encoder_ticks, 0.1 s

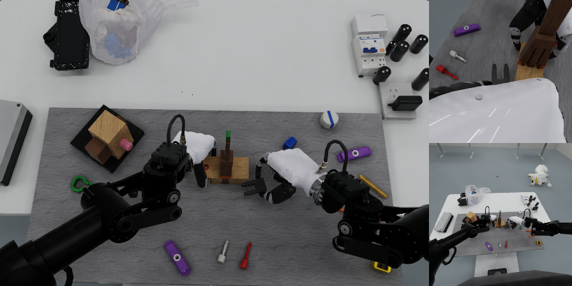R joints 72 -36 -21 91 -57 -15 -13, 396 -84 103, -18 75 -64, 97 22 -1, 26, tips -56 113 185, -63 165 204, -63 120 151, -83 124 141, -103 129 132. L joints -51 0 -24 -60 92 -18 37, 443 18 64, -23 -47 -86, 97 -16 -17, 52, tips 35 104 188, 38 190 198, 43 127 147, 64 131 139, 85 135 132. Camera 150 3 977, 36 1 -93, 2 -100 0
2870,1643,1809,3085,1398,1877,1897,26,-56,113,185,-63,165,204,-63,120,151,-83,124,141,-103,129,132,1470,2046,1776,1361,3094,1842,2466,52,35,104,188,38,190,198,43,127,147,64,131,139,85,135,132

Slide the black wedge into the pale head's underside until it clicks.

2864,1660,1828,3068,1427,1849,1852,0,-56,113,185,-63,165,204,-63,120,151,-83,124,141,-103,129,132,1470,2046,1776,1361,3094,1842,2466,5,35,104,188,38,189,198,43,127,147,64,131,139,85,135,132
